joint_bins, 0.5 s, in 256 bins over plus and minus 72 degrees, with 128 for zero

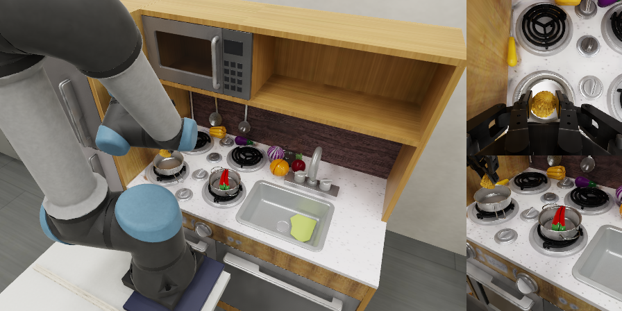R joints -163 -94 151 -168 -96 16, 318 210 104, 38 0 -93, 0 -100 0, 31. Camera -283 -314 715, 69 33 -64, 43 -90 0

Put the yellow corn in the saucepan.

128 134 130 119 128 128 137
